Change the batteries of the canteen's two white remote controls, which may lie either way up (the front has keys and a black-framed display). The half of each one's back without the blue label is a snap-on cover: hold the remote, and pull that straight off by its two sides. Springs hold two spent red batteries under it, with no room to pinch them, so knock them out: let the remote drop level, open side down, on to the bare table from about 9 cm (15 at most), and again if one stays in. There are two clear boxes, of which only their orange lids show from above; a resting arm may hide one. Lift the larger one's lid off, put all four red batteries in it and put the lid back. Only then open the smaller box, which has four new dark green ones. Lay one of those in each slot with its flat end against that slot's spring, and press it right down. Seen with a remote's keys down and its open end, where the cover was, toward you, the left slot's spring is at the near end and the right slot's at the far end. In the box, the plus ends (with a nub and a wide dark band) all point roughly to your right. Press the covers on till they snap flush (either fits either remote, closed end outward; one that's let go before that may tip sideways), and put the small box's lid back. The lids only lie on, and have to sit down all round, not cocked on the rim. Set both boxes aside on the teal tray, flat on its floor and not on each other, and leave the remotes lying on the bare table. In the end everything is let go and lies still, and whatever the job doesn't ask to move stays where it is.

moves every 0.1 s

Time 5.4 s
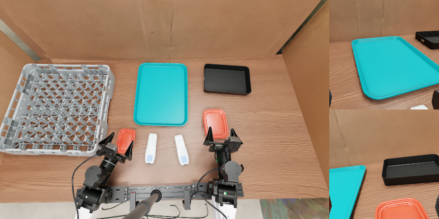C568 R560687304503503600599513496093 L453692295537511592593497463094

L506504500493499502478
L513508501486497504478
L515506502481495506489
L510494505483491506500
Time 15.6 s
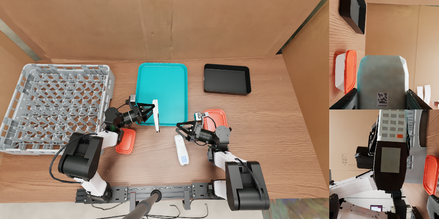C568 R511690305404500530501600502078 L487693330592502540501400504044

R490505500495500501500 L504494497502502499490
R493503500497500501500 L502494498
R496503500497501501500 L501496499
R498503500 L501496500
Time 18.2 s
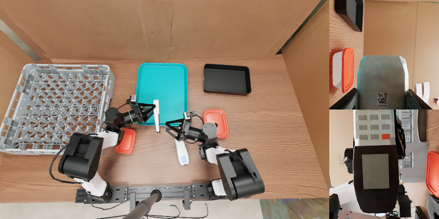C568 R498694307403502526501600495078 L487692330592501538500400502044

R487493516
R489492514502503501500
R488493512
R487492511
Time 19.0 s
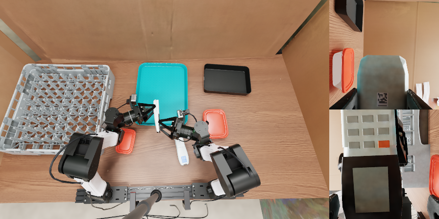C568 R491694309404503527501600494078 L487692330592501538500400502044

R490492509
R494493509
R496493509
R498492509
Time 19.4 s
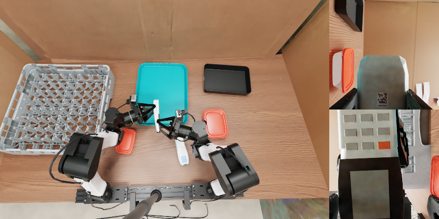C568 R490694309404503527502600494078 L487692330592501538500400502044

R498492508
R497492507
R497492507
R498494506
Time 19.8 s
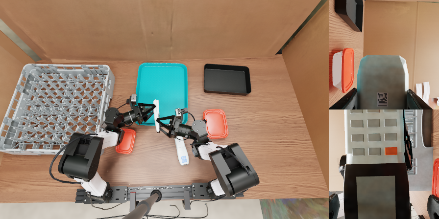C568 R489693310404502527501600495078 L487692330592501538500400502044

R499497503
R500499502
hold
hold
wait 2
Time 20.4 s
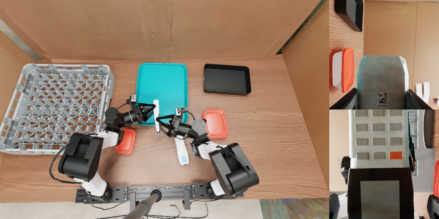C568 R489692311404502528501600496078 L487692330592501538500400502044

R500500500500500500460 L493500500
R500500500500500500460 L485500501
R500500500500500500460 L481500500
R501501500499500500460 L477500499
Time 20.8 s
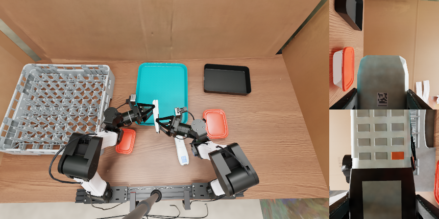C568 R488692311404502526501600496053 L486692329593501537500400502044

R502501500499501500460 L475500500
R502501501499501500460 L474500501
R503501503 L474501502500496500490
R503501502 L477501502500496500490
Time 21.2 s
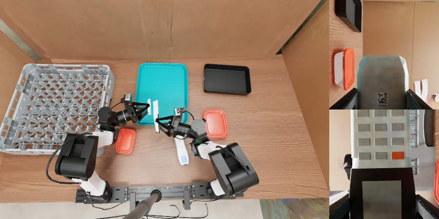C568 R488692311404502527501600495053 L480690331593499538500400499044

L485504497
R500500498 L486507494497500501490
R500500497 L486508494496500501490
R500500497 L487508494496500501490
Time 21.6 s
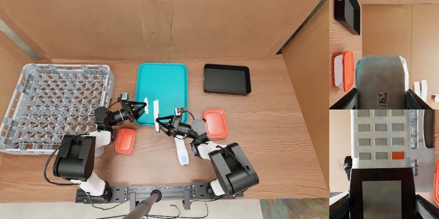C568 R489692311404502528501600495053 L477689331592499539500400498044

R500500497 L491510493496500501490
R500500497 L493510493496500501490
R500500498 L494510493496500501490
L494511493496500501490
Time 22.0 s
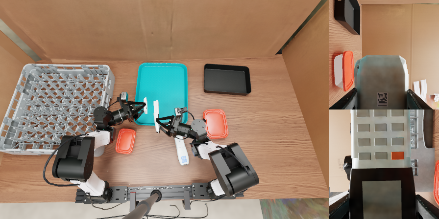C568 R489692311404502528501600495053 L477689331592499539500400498044

L494512494496500501490
L494512494496500501490
L496509495
L498506496
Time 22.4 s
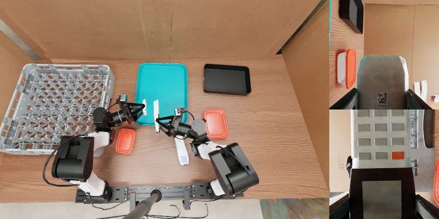C568 R489692311404502528501600495053 L475691330592501539500400501044

L499503498
hold
hold
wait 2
R514502497503506494490 L503504495502502507490
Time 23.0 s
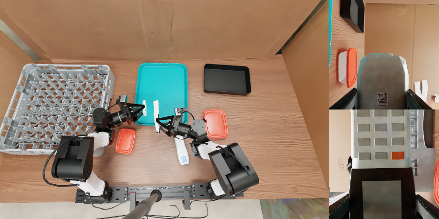C568 R489692311404502528501600495053 L475692329592501538500400502044

R529504495505512489490 L507508490504505515490
R539500493510516485490 L509503488512507521490
R540494496516517484490 L511495491522509523490
R540496497518517483490 L511491498528510524490
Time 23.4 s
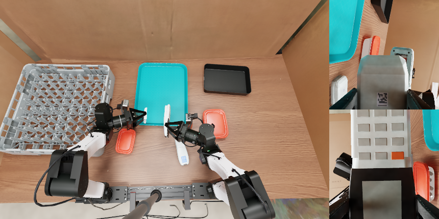C568 R499695307409516539513599492053 L476699323592522532517403516044

R541499498517517481490 L513494500528510525490
R542501498515518480490 L512498501526510526490
R542500498516518480490 L512500501524510526490
R543500498516517480490 L511501502523510526490
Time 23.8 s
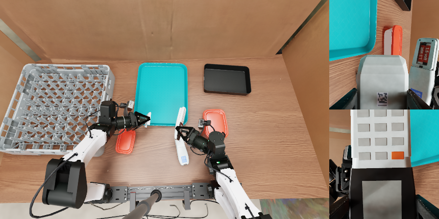C568 R515696304424527559533595499053 L479702317587543524545410499044

R543502498514517479490 L510502502521509526490
R544503497511516478490 L509503502519508527490
R545503496509515477490 L509503502518508527490
R546502496507512476490 L508503503517508526490
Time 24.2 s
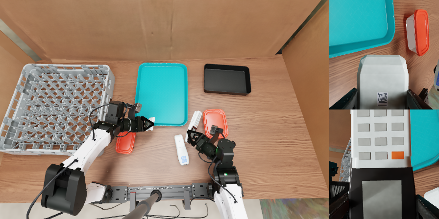C568 R527699302439536571548588497053 L481705313577560520563424486044

R546498496505509475490 L507503504515507526490
R531489500507504480490 L505500507513504519490
R529482500507501480490 L505500507513504519490
R533484497504501479490 L505501504512504520490
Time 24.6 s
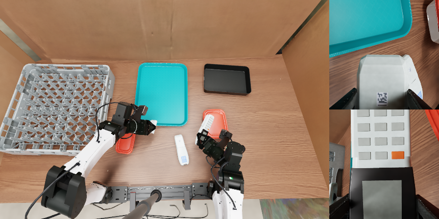C568 R540703299456548575563576488053 L483708311564574520576440475044

R528485498504500482490 L506498504510504517490
R528485498504498480490 L506498505511504518490
R531488495501498479490 L506498505511504519490
R527489497501498482490 L507497505510504516490
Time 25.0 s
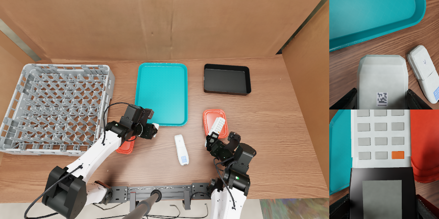C568 R554704296472559575576562480053 L484710307549585520585459466044

R529488498501498480490 L506499506510504517490
R533490496499498479490 L506501505510504520490
R530490497499499481490 L507501505509503517490
R533491497497498481490 L506505506509503517490
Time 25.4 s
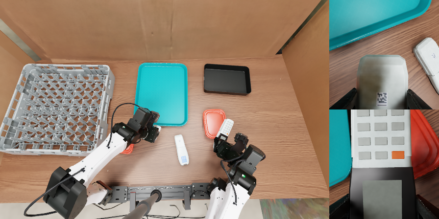C568 R562705294482565574583550476053 L486710305538590522587473459044

R537493494494497481490 L504509504508502519490
R536493495494497483490 L505509503507502517490
R537494495493494484490 L505510506507502515490
R539494494491493485490 L504511508507501513490
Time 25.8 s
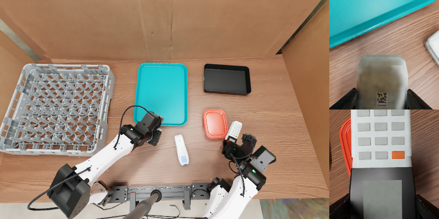C568 R575706291492574566589536471053 L486714303524594525588489455044

R539494494491493486490 L505512506506501512490
R540495493490491486490 L505515506505501509490
R542495492488490486490 L505518507504500507490
R543495493488490487490 L504521507503500505490
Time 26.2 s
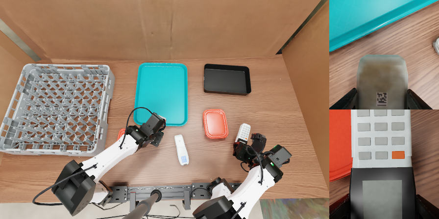C568 R587708288495583555593524471053 L487717304519594528588496453044

R544497492487491487490 L502527503502500505490
R544499490486491488490 L500531500501500505490
R542499490486492489490 L500530499500500505490
R537501491488493490490 L500528498500500505490
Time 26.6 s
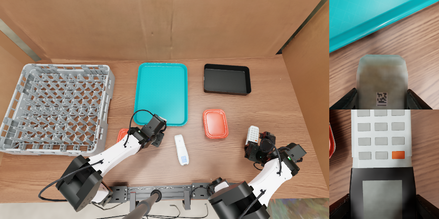C568 R600710285500590543596512475053 L487724305518594528588497453044

R531502492489494491490 L501525499500500504490
R527502494491495493490 L500523499500500504490
R525500496493496493490 L500521499500500504490
R523499497494497494490 L500519499501500504490
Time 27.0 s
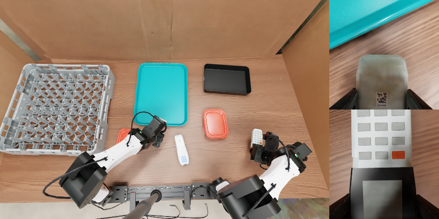C568 R606712283502594535597506478053 L487728305518594528588497453044

R517496499496498495490 L500515499501500504490
R512495501498498496490 L500516499500500504490
R510493502500499497490 L501517499500500504490
R509493503 L501519499500500504490
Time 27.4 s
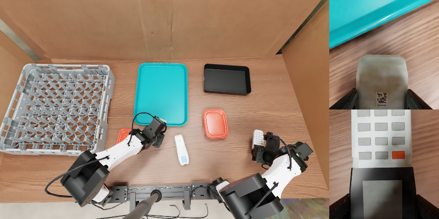C568 R608713282504595532598503479053 L487730305518594529589497454044

R508493503 L500520498500500504490
R508493504 L500519498501500504490
R506494503 L500517498500500504490
R503497501 L500514498500500504490
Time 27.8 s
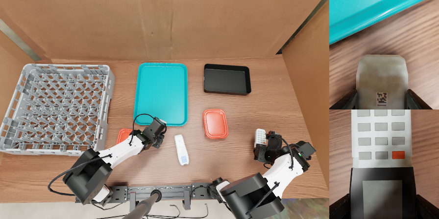C568 R610711283506594532598501480053 L487733305518594528589497454044

L501511499501500504490
L501510499501500503490
L501510499501500503490
L500510499500500504490
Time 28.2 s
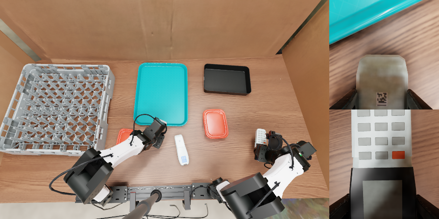C568 R610711283506594532598501480053 L487734305517594529588498453044

L499508499500500503490
L500504500
hold
hold
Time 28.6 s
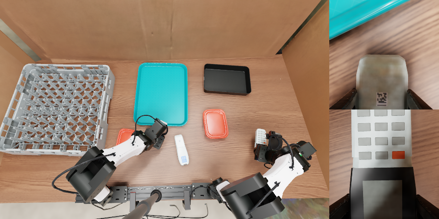C568 R610711283506594532598501480053 L487735304515595529588500453044

R499500500500500500533 L500501500500500500521
R500500500500500500533 L500500500500500500521
R499500500500500500527 L500500500500500500518
hold
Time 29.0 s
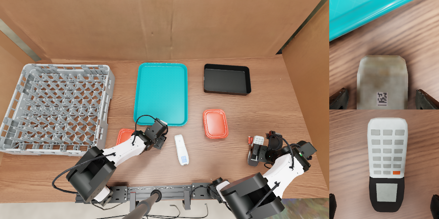C568 R610711283506594532598501480084 L487735305515594529588501453064

hold
hold
hold
L504493503501500498500
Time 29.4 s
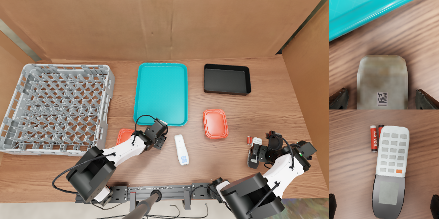C568 R610711283506594532598501480084 L487735305515594529588501453064

L507487507502500497500
L509482509503500496500
L510482509504500496500
L510478509504500496500
L509475509503500496500
L509472509504500496500
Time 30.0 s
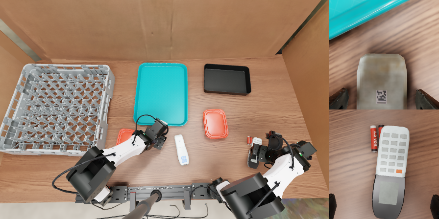C568 R610711283506594532598501480084 L487735304514595528588501453064

L510470510505500495500
L509469510505500495500
L509469510504500495500
L509470510504500495500
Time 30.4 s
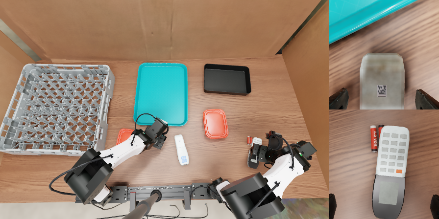C568 R610711283506594532598501480084 L487732304514595528588501453064

L509473510505500495500
L509475509505500495500
L508478509504499495500
L508478509504499495500
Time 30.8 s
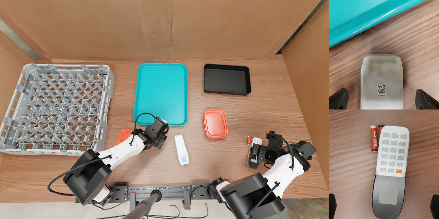C568 R610711283506594532598501480084 L488731305514595529588501453064

L508479509504500496500
L508478509504500496500
L507482508504500496500
L504490504502500497500
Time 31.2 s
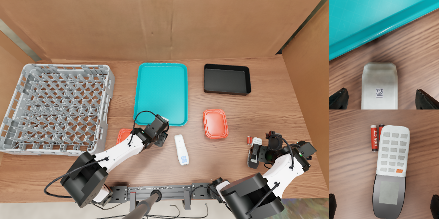C568 R610711283506594532598501480084 L489726307517593532588500453064

L501497501
hold
hold
R504512501505503498493
R508524502511507497493
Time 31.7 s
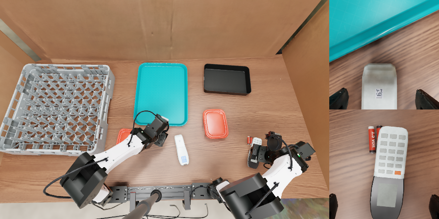C568 R611712283508594533598499480082 L490725307518593532588500453064

R507530504512508499500
R503529507511507502500
R500518508508505503500
R498519509504503505500
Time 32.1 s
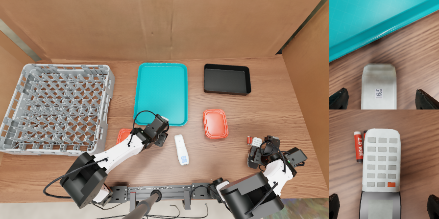C568 R613721284515589543596496474078 L490725307518593532588499453064

R499519511503502504500
R500520512502501504500
R496516509501500505500
R497514508501500504500
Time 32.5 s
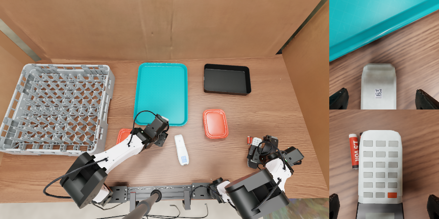C568 R614726286515589544596498472078 L490725307518593532588499453064

R499513508501500503500
R498514508501500503500
R497514508500501504500
R498514507500501504500
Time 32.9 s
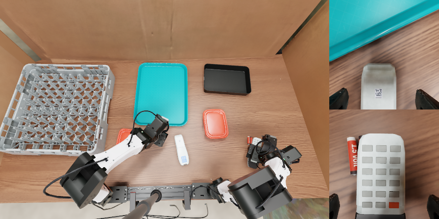C568 R614728288514588544596498472078 L490725307518593532588499453064

R499514507500501503500
R499512505
R497509504
R498507502
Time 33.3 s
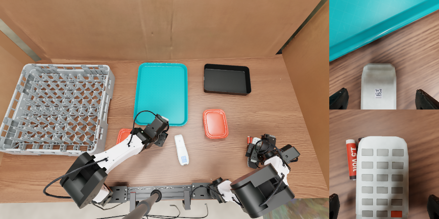C568 R614730289514588545596499472078 L490725307518593532588499453064

R499506502
R499506502
R499506502
R499505502
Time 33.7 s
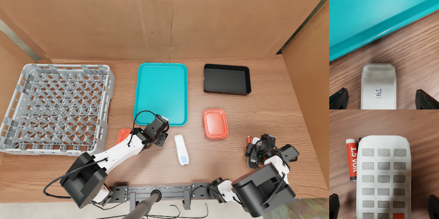C568 R614731289513589544596500472078 L490725307518593532588499453064

R500503501
hold
hold
hold
hold
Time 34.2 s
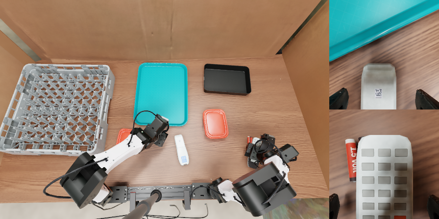C568 R614731289513589544596501471078 L490725307518593532588499453064

R500500500500500500460
R500500500500500500460
R500499500500500500460
R500499500500500500460
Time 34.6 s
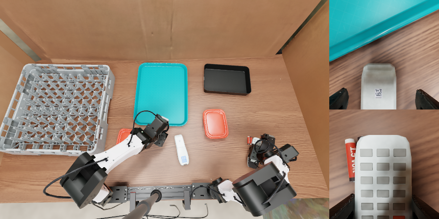C568 R614732289513589544596501471046 L490725307518593532588499453064

R500499500500500500460
R500499500500500500460
R506490504501500497490
R512481507503500495490
R512474506503500495490
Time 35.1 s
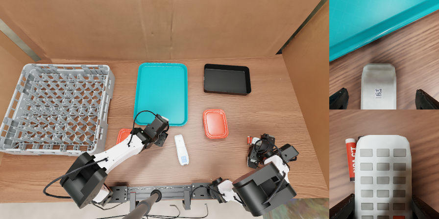C568 R614731289512589544596501471046 L490725307518593532588499453064

R512467506503499495490
R503457510504499497490
R494452514505498500490
R494457516505498500490
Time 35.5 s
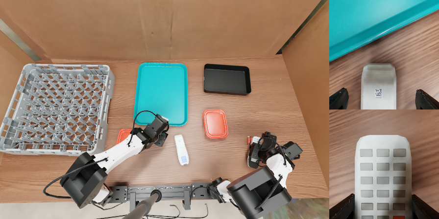C568 R611724289508590542596505472046 L490725307518593532588499453064

R487463520506497503490 L498489501500499498514
R478469521506497507490 L495479502499498495514
R474471521507497509490 L496472504499498492507
R473471523508498510490 L496472507499497488500
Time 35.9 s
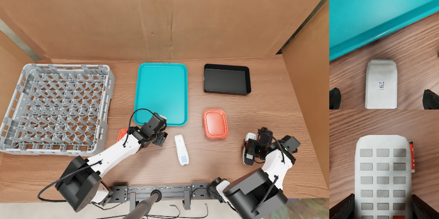C568 R601719292496591541596515475046 L488720307521593531589495455077

R470472524508498511490 L495478506498497486500
R467473525508498512490 L493484502496497486500
R465473525508498513490 L492489500495497485500
R464473525508498514490 L492493498494498484500
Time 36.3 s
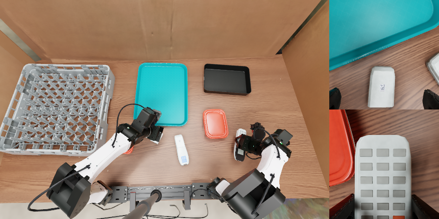C568 R589716297481589541593530479046 L486712311533589532589481459077

R464473525509498514490 L491498496493498483500
R463473525509498514490 L491499494492498483500
R462473525508498515490 L492499493492498482500
R461473524508499516490 L493498494493498482500
